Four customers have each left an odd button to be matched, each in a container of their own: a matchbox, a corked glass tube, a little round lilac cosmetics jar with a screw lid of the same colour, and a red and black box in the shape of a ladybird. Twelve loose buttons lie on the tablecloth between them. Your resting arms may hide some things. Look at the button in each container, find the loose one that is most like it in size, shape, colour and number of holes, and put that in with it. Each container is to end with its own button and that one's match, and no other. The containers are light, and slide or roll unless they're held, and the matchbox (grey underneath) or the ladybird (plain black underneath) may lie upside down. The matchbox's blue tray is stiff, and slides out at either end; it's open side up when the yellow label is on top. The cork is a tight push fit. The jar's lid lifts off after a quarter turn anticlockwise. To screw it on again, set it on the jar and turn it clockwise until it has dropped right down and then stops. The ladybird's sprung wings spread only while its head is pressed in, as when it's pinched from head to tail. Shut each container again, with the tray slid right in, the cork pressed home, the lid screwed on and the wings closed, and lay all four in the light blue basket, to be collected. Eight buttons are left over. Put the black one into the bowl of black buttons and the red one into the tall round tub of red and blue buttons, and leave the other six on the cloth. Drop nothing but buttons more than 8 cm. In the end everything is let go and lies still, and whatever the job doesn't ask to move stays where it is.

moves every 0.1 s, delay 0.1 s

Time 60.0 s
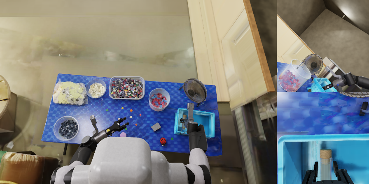C570 R590847325506593537599500484035e578743232 L485794312585492551531429436062e418743221

hold
R499488499
R500476499
R501462501
R502454500
R502451501
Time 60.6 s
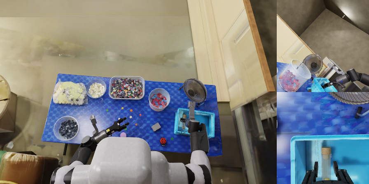C570 R589833325506593536599500484035e578742227 L485794312585492551531429436062e418743221

R501451500
R484457500
R467464500
R471481500e490503495
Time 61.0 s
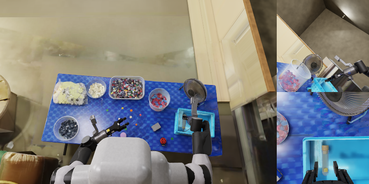C570 R586817325507593536599498484035e578742222 L485794312585492551531429436062e418743221

R489494501e501499498
R502500499
hold
hold
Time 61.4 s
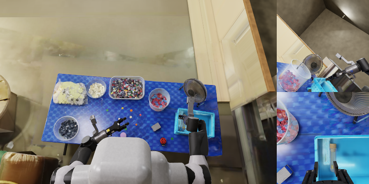C570 R581814325506593537599500484035e574743221 L485794312585492551531429436062e418743221

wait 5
R488501497497506503500
R476501494495513506500
R466501495495516509500
R466502495495517509500e465509510
R470505495494516506500
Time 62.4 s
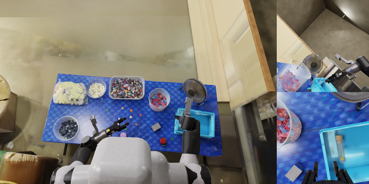C570 R573815322505596528594505466035e560747224 L485794312585492551531429436062e418743221

R469508495494516506500
R465512495494517507500
R467516494494517506500e469500511
R467519494494517506500e482499509
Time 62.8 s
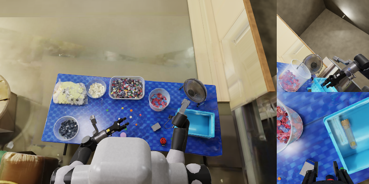C570 R560820319504598518580508441035e542748229 L485794312585492551531429436062e418743221

R471522492493515504500
R478514496496509503500
R480515497496508503500
R481518495495511502500e503501506
